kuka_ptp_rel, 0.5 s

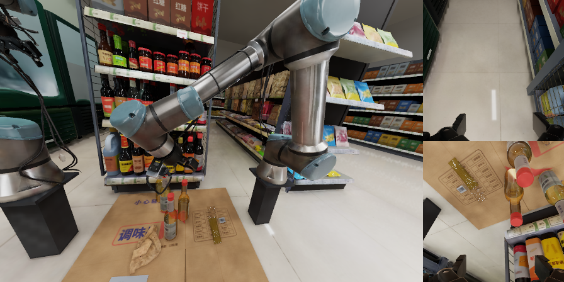R joints 182 -67 104 -97 -121 132, -10 -38 368, 53 -42 -74, 54 84 -8, 87. L joints 110 -114 107 -110 -99 -163, 369 713 717, 48 0 -88, 0 -100 0, 88. Camera -461 -25 641, 92 -23 -31, -21 -97 10

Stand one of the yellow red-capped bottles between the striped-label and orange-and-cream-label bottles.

R: PTP_REL {A1 4.01, A2 26.26, A3 -30.27, A4 19.97, A5 1.07, A6 17.41}
